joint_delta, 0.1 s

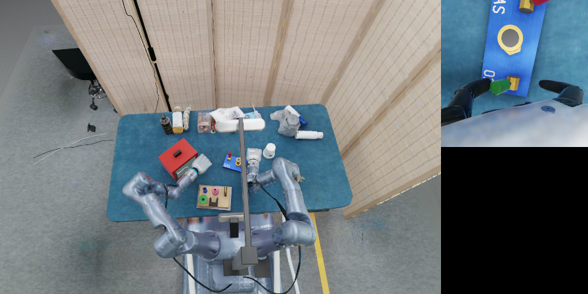R joints 87 -94 8 -87 24 74 -43, 466 -118 66, 5 26 -97, 99 -17 0, 64, tips -5 85 132, -15 137 148, -20 78 90, -37 79 82, -54 81 72. L joints -60 -75 0 -100 49 49 55, 423 144 80, 7 1 -100, 70 -72 4, 66, tips 3 84 136, 18 138 152, 19 79 82, 36 83 73, 54 83 67. Camera -119 46 1397, 46 -1 -89, -4 -100 -2

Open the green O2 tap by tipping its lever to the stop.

R495495499531501477491509t500500500i500499500 L575490531486585572519495t500501499i500500500
